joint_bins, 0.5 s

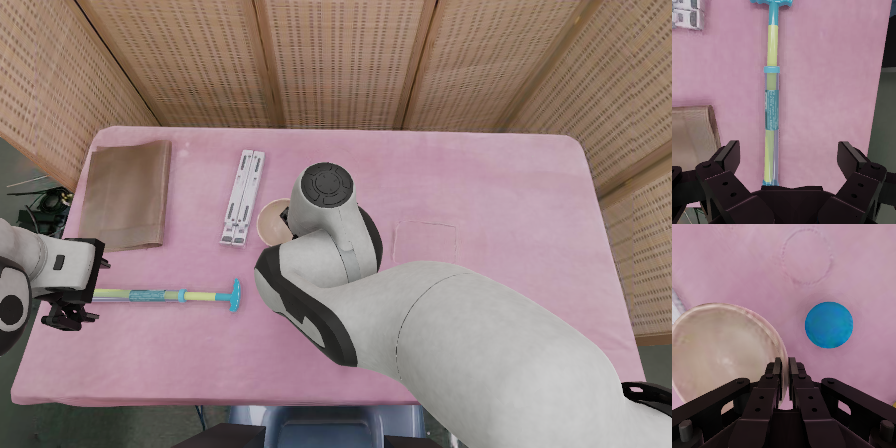R joints 21 17 11 -127 3 153 16, 503 71 139, 11 16 -98, -54 -82 -20, 6. L joints 6 -22 21 -154 10 132 59, 348 425 220, 0 0 -100, -100 -7 0, 85. Camera 243 -2 879, 37 1 -93, 6 -100 2

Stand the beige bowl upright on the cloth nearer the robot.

117 91 162 64 173 146 33 0 128 128 128 128 128 128 128 255
